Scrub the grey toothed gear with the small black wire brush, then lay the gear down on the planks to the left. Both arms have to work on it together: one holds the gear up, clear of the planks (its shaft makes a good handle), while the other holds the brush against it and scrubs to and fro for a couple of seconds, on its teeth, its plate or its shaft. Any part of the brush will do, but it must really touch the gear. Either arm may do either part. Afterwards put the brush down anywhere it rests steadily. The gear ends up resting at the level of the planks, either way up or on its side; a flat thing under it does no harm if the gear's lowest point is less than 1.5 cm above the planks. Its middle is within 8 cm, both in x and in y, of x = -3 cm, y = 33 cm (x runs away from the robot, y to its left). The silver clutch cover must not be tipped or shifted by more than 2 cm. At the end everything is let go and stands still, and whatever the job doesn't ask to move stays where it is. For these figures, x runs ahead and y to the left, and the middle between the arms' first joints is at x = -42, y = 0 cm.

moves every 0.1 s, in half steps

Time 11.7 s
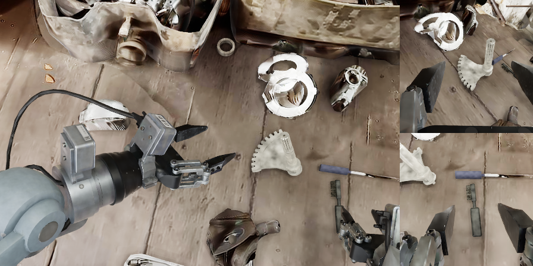C569 R569664279505577563600500492046e567567149 L514648303582539542555463426069e399585206

R504556501494500501493 L594536490497518486500e546520569
R500552502 L585540494498514490500
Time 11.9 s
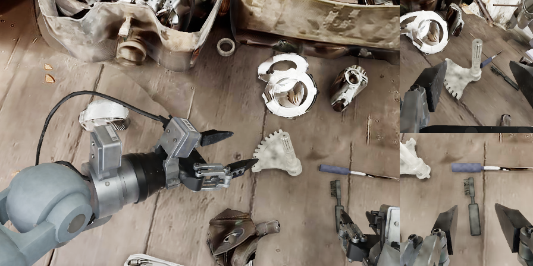C569 R569669279505578562600500492042e567569151 L524651302586535536549460423068e404587213

R499542502 L572536501499508494500
R498538500 L559538506
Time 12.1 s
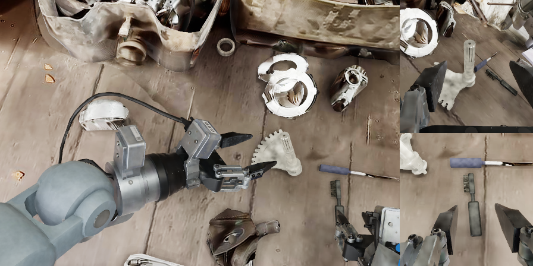C569 R569673279505578562600500492042e566570153 L531654302588534534546458422068e409589217

R499530502e506506515 L542530511e527504543
R498526500e508504515 L531522511e515500544
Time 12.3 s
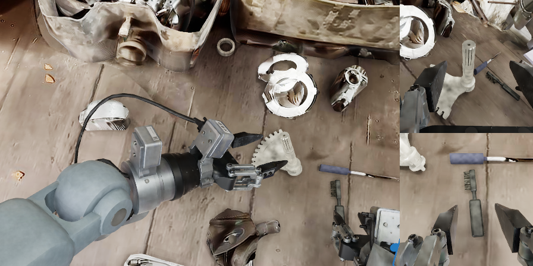C569 R569676280505578562600500492042e566571154 L535657303588534534546458422068e412589220

R502514500 L514516505
R502506500 L504508501
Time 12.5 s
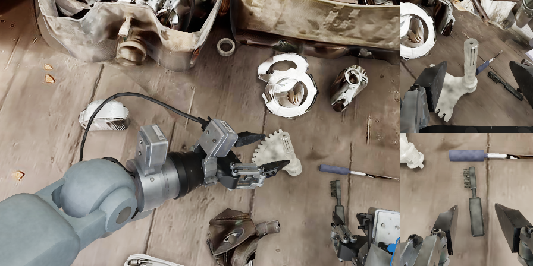C569 R569677279505579562600500492042e567571155 L536658304588534534546458422068e413589223

hold
hold
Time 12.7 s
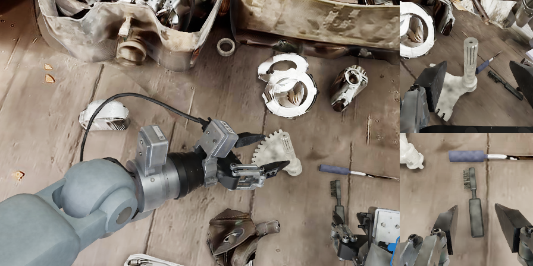C569 R569677280505579562600500492042e567571155 L536658304588534534546458422068e413589223

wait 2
R502504500 L505502503
R502506500 L510504506
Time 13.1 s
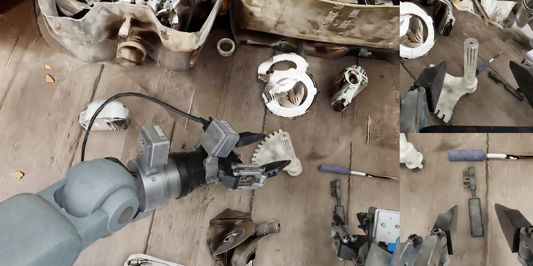C569 R569677279505579562600500492042e567571155 L536658304588534534546458422068e413589223

R500508498500498498500 L512506507
R498508500 L512506507502502500500e499496529
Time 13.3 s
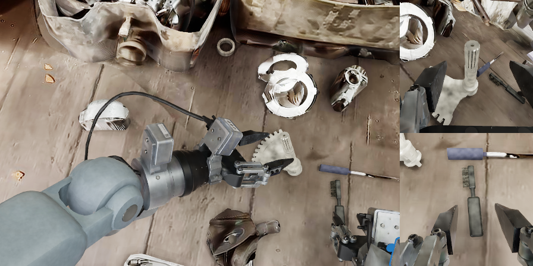C569 R569678279505579561600499492042e567572155 L538659305588534534546458422068e414589225

R500508500 L512506505e496496534
R500508500 L508508506
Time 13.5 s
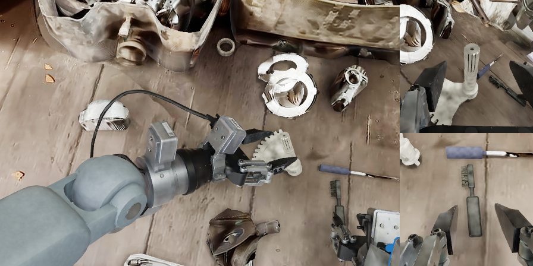C569 R570679279505579561600499492042e567572156 L539659306588533534546459421068e414589228

R498508499500498500494 L508508506502500501492
R496508501500496500494 L510506508502500501492
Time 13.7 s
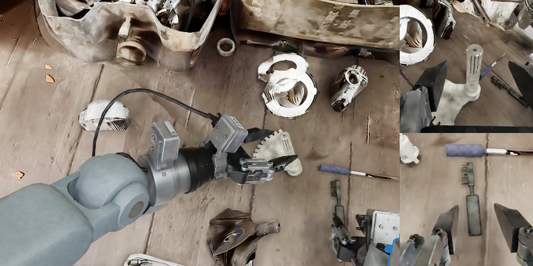C569 R570680279505579561600499493039e567572156 L540660306588533534546459421063e415588229

R498508500 L514508505500502502494e504496524
R500506500 L512506507e501494529
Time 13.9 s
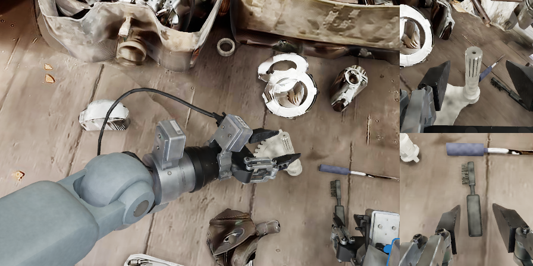C569 R570680279505579561600499494037e567572156 L542660307588533534546459421060e416588231

R500508500 L510508506
R498506500 L505508505
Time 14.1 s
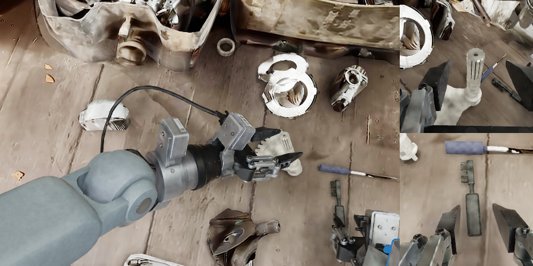C569 R570681279505579561600499494037e567572157 L542661308588534533546460421060e417588233

R498506500500498502495 L508506506502500500485
R496508499500498502495 L512504507502500500485
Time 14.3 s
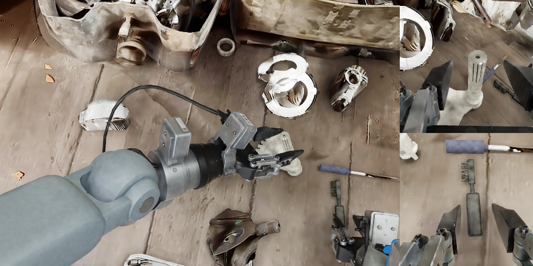C569 R570682279504579562600499494035e567572157 L543661308588533534546460421052e418588234

R500508500 L512508505500500500489e504494526
R498508500 L507504502e496494528
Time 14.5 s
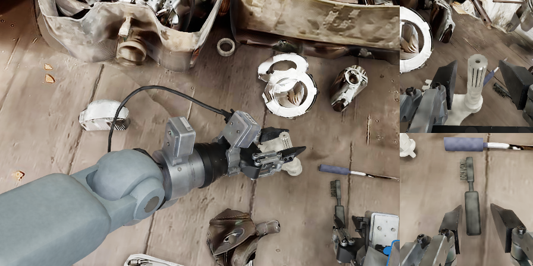C569 R570682279504579561600499494033e567572157 L545661309588533534546459421046e418588236

R496508501 L498506499
R494508499 L496504499
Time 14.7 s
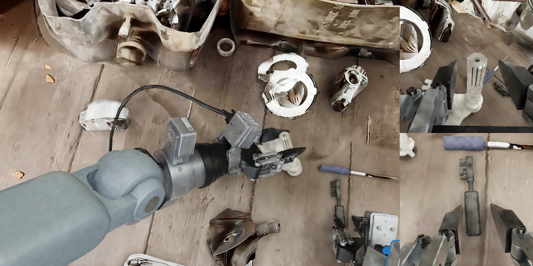C569 R570683279504579562600499494033e567573158 L545662309588533534546460421045e418587237

R496508499 L496502501
R496508501 L496502501
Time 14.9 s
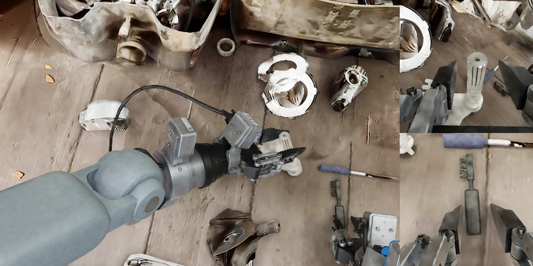C569 R570684279504579562600499494033e567573158 L545662309588533534546460421045e418587237

R496508501 Le490494517
R496508501 Le490494519
